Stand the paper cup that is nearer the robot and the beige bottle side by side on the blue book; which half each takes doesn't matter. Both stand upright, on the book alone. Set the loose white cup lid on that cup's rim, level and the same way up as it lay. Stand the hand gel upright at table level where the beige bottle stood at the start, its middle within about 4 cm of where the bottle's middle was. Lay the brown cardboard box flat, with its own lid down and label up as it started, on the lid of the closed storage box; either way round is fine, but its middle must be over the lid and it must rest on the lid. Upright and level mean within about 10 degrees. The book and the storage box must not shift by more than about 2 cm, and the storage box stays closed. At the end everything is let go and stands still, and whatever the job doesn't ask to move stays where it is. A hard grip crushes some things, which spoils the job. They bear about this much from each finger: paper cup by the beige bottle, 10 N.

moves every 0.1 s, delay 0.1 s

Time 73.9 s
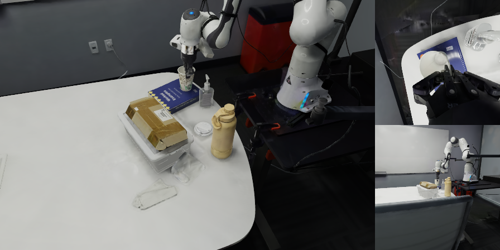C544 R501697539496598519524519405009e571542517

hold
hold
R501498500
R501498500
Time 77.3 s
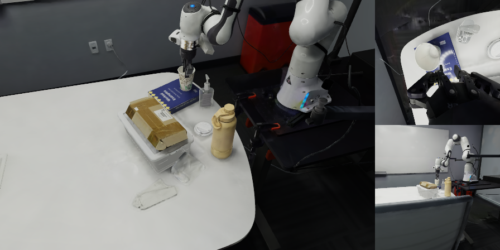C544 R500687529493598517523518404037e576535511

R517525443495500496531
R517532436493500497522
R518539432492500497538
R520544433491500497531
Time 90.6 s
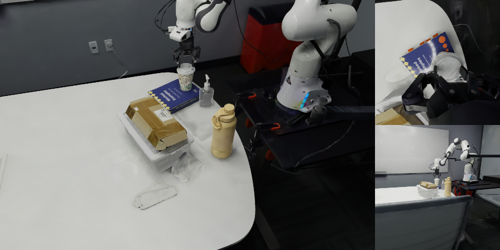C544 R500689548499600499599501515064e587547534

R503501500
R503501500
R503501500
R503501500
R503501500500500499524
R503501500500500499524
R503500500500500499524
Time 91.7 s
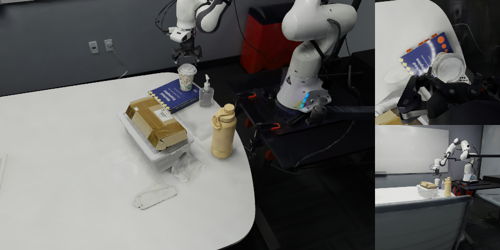C544 R501691549500600499599500514088e587547535

R499496499
R499496499
R500496500
R501497500
R502497501
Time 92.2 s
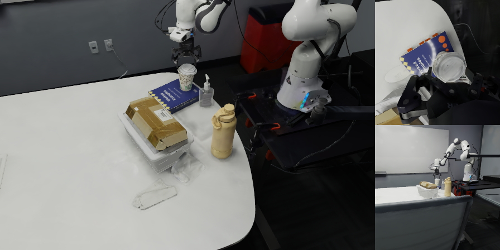C544 R500690548500600499599501515088e587547535

R502498501
R502498501
R502499500
R502499500
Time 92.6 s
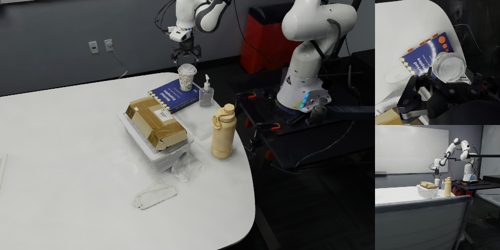C544 R500690548499600500599501515088e587547534

R502500499
R502500499
R501500499
R501500498
R501500498
R501500498
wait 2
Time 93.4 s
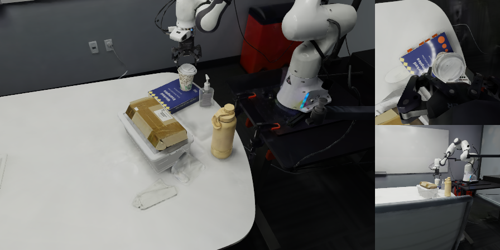C544 R500689548500600500599500514088e588547534

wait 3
R501500500500499503500
R502501500499499506500
R503502500499499510500
R505502501499499512500
R505503501499498512500
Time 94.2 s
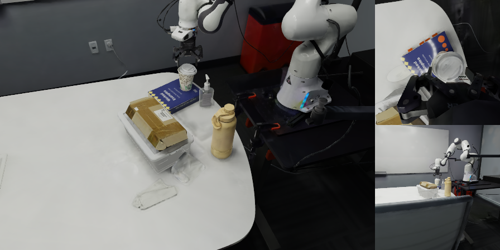C544 R501689548496600498599505513088e589546535

R504503501500498511500
R501504501500498508500
R499505500501498506500
R497504501501498504500
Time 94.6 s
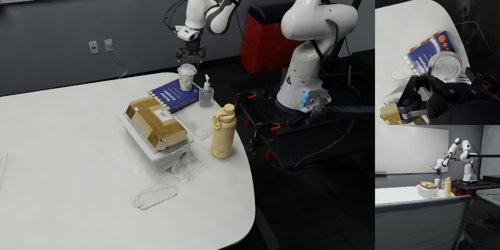C544 R503690548487599497598513512088e593546536

R496503501501498503500
R496503502501498503500
R495503502501498503500
R496503502501498503500
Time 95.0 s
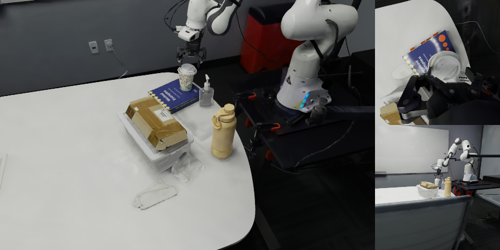C544 R503690548486599497598514513088e593546536

R497503501
R497503500501499501460
R497503499500499501460
R497503498500500500460
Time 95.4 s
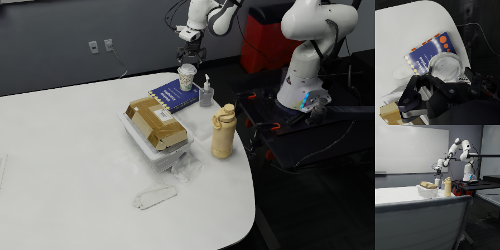C544 R503691548484599498598516514080e593546536

R497502499500500500460
R498502500500500500460
R499502501500501500460
R499502501499501500460
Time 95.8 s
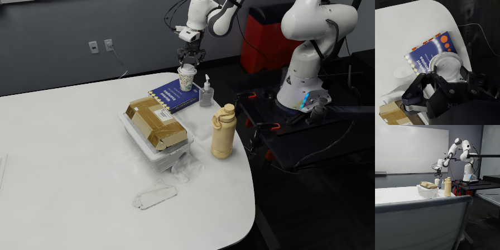C544 R502691548484599498597516515065e593546536

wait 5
R500498500500500497490
R501494500500500496490
R501490500500502493490
R501486500500503491490
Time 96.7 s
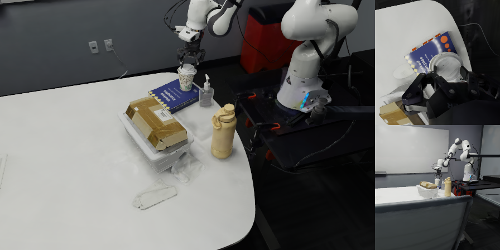C544 R502691548485599498598515515065e593546536

R499482500500511489490
R497479500501518488490
R497479499501526489490
R498479499501530491490
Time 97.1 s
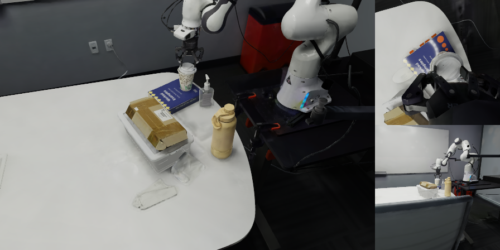C544 R502689548492600497600508506065e591546535

R501481500501536494490
R504483502502541496490
R506485503502544496490
R505485503502546497490
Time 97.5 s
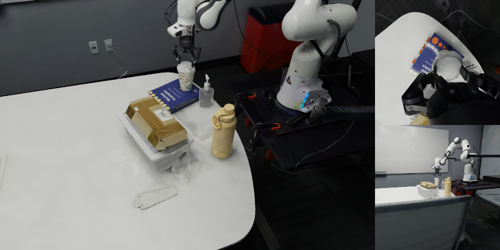C544 R500687548497600498594502466065e588544532

R503484501502544498490
R502483501502543498490
R501484501502537499490
R501484501502531499490
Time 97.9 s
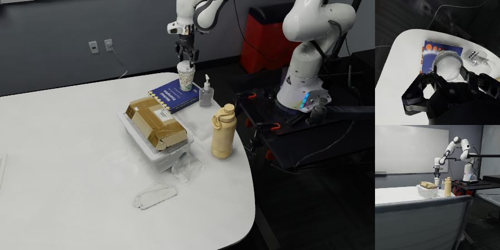C544 R500686548499600498570499429065e585542528

R502486501502523500490
R502487501502517500490
R503488500502510500490
R503488500501506500490
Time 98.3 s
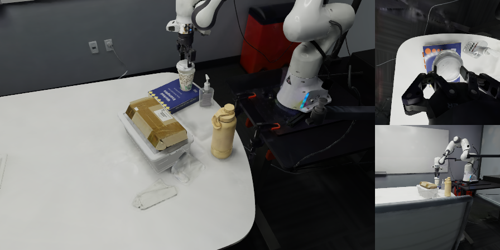C544 R500685548500600499552499414065e584541526

R503488499501503500490
R503489499
R503489500
R503489500
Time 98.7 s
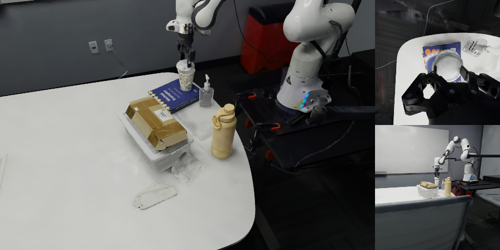C544 R500685548499600498549499413065e584540526

R504490499
R505492498
R505496498
R504499498
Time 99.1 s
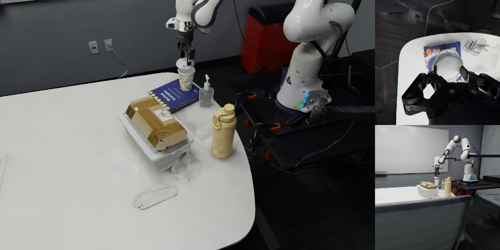C544 R500682549499600500548500412065e584539524

R503501499
R501502500
R499502500
R498502501
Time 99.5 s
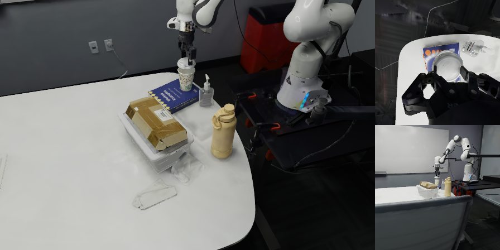C544 R501681548500600500548500412065e585538523

R498502500
R498502500
R498502500
R498502500
R498502500
R498502500
R498502500
R498502500
R498501501
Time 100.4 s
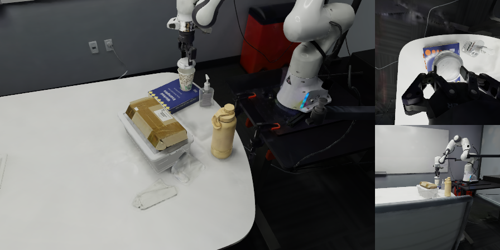C544 R501682548500600500548500412065e585538523

R498500501
R498500502
R498499502
hold
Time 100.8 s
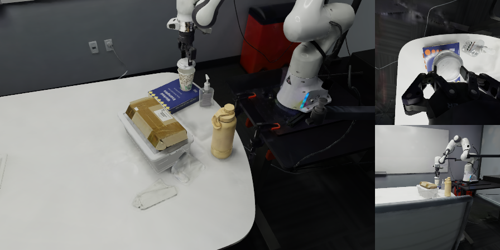C544 R501682548500600500548500412065e585538523

hold
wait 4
R502504499
R502508499
R503511500
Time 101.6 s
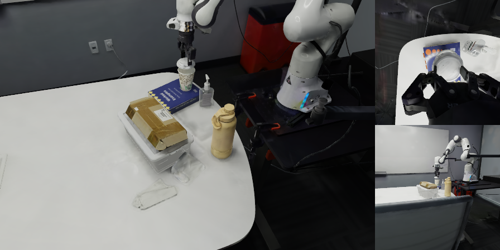C544 R500682548499600500548500412065e584538523

R503512500
R501512501
R499511502
R498510502
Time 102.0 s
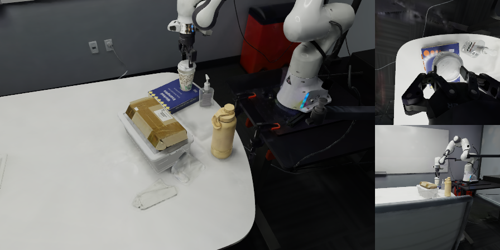C544 R502685548500600498548498412065e584540525

R497509502
R497509501
R497508501
R497506501
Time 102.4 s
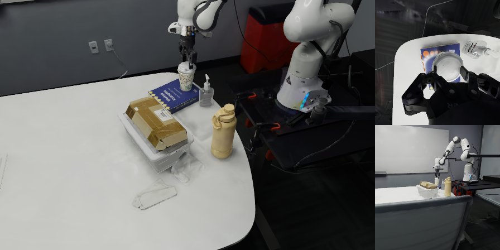C544 R502687548500600498549498413065e583541526

R497504502
R497502502503501501490
R497501502503501500490
R498501501
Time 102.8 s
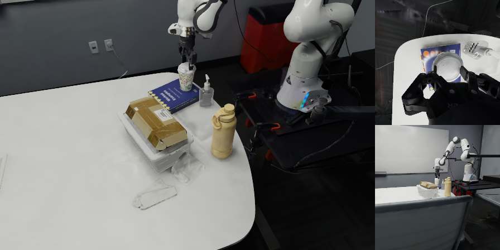C544 R502689548500600498549499413065e583542527

hold
hold
hold
hold
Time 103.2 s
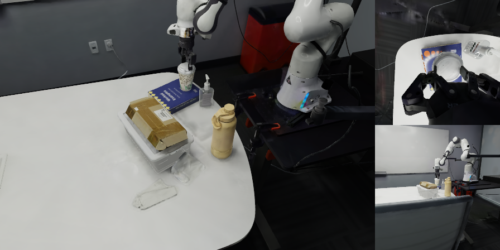C544 R501689548500600500548500412065e582542526

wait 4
R500501499
R500501499500500501524
R500501499500500501524
R501501499500500500524
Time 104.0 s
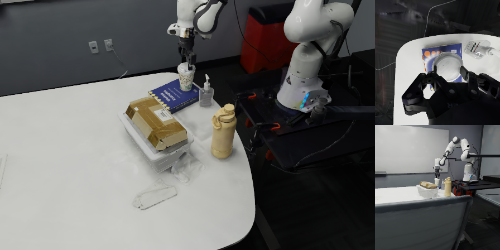C544 R501689549500600500548500412068e582542526

R502501499500500500517
R502501499500500500507
R502501498
R502501498
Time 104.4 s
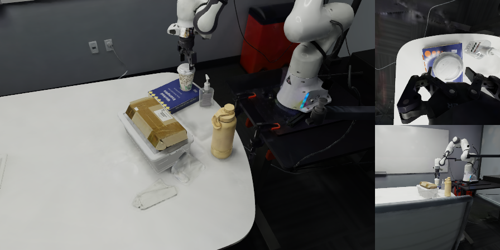C544 R501689549499600500548501412088e582542526

R502501498
R501501499
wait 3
R501492499
R501484498
R506473486
R510462474
R518459462
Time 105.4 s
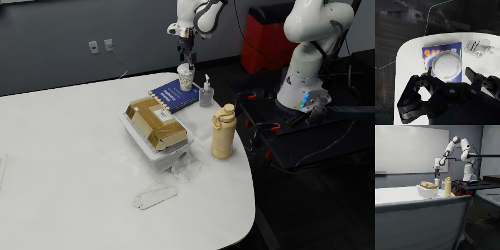C544 R500687547498600500548501412088e583540525

R526460455
R534462443501501498500
R539464435501502498500
R540468435502502498500
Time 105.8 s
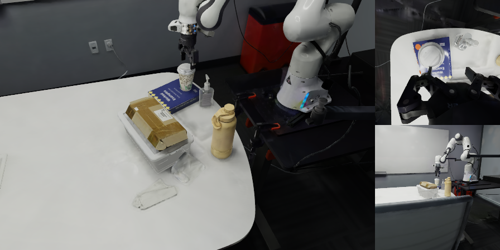C544 R502678532497600498547499412088e587532514

R541472440503501498500
R539476449504501498500
R537480456505501498500
R536481459506500498500
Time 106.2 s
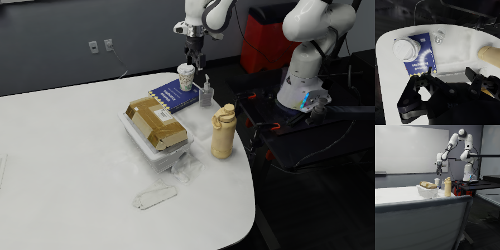C544 R510671510498600495544497410088e591523495

R534481458506500499500
R534479449505500499500
R536476440505500499500
R539473433505500498500
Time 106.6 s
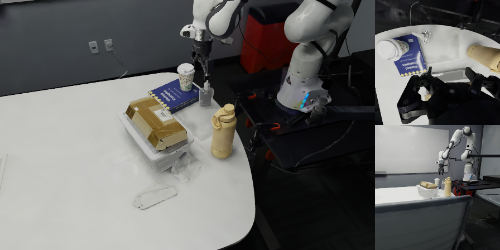C544 R517667494498600496542497409088e598520473

R540471429504500499500
R539472429504501499500
R538474429503503500500
R536478433502503500500
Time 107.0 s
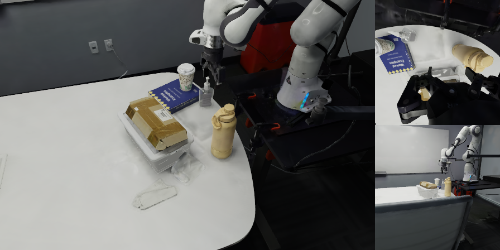C544 R525662473499600498543499410088e614521455

R534483435501503500500
R530491445
R527499452e538516488
R520508469e518510489
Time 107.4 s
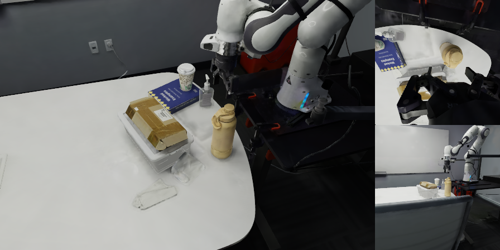C544 R533656450497600500541501409088e634526448

R515514483500502497500
R510512493500502497500
R506509497499502497500
R504506498
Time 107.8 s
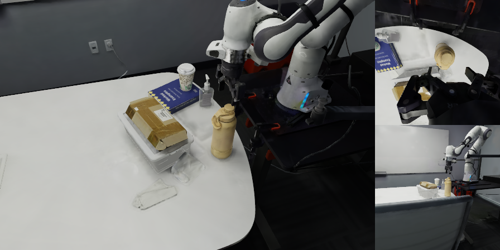C544 R537658445498600502541503409088e638528447

R503505498
R503505498
R503505497
R503505498
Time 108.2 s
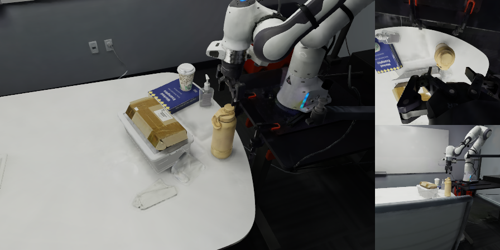C544 R537658445498600502539502408088e638528446

R503503498
R502501498
R501500498
hold
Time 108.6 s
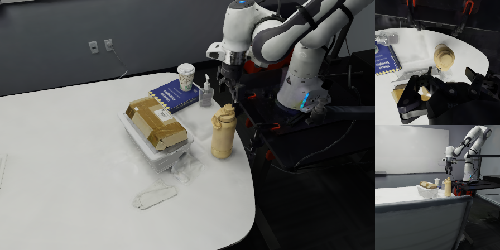C544 R538659445499600501539501408088e637528446

R500499498
R499499498
R499498498
R499498499
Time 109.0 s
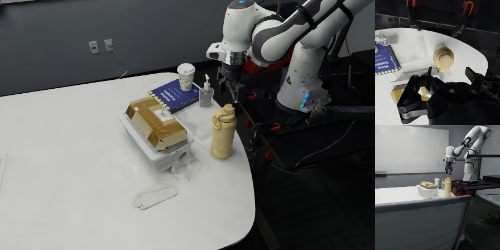C544 R538659445500600500539501408088e637528446

R499499499
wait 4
R501506502
R502513503
R503523504
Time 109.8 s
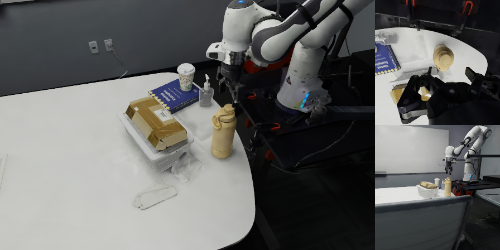C544 R538659444500600500539500408088e636528446

R503531505
R503536506
R503539504
R502535502
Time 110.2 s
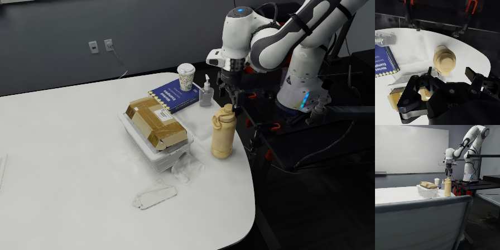C544 R538666445500600501539501408088e629526446

R501531500
R501524500
R501519500
R501514500
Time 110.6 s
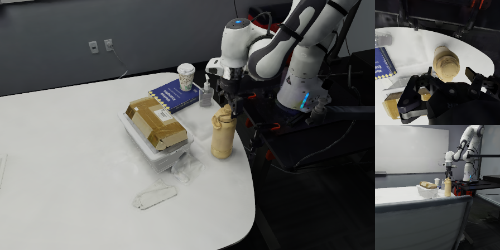C544 R539675446501600500539500408088e616523449

R501510500
R501506500
R501504501
R500502502
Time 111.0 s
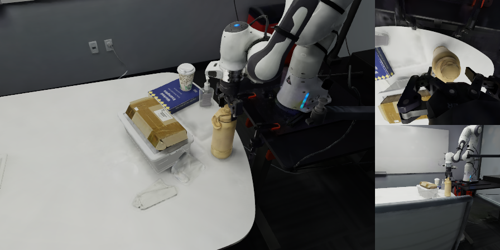C544 R539677445502600499540498408088e610522452

R500502502502500503500
R500502503502500503500
R502502503
R503503503501500501460
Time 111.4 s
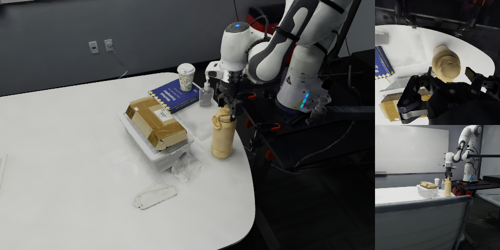C544 R538677445500600499540500408088e609522453

R503502502501500500460
R502501501500500500460e503501496
R501500500500500500460e503502495
R500500500500500500460
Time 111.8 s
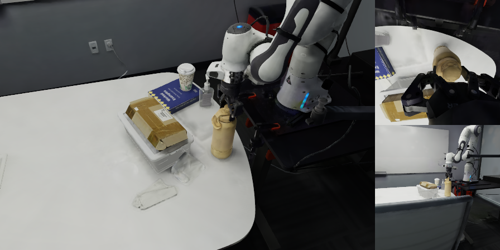C544 R539678446499600500540500408068e608522453

R500500500500500500460
R500497500500500500460
R500494500
R500488500
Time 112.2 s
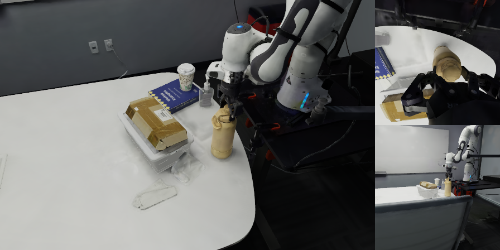C544 R539678445499600500539500408068e609522453

R499482501
R495473504
R491467506
R485461514501498502490
